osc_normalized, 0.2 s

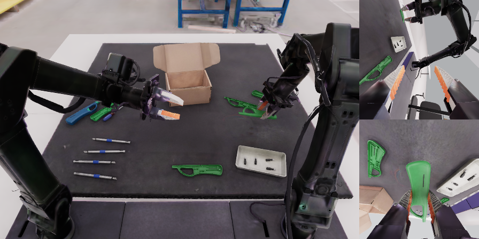R 365 -288 101, 2 35 -94, -98 -17 -9, 31. L 257 6 210, -18 -96 -19, -21 -15 96, 61. Camera -220 -7 623, 73 0 -69, 0 -100 -1

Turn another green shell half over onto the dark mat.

[-0.091, 0.118, 0.062, 0.141, -0.104, 0.133, 1.00, 0.021, -0.073, 0.036, -0.114, 0.193, 0.003, -0.35]
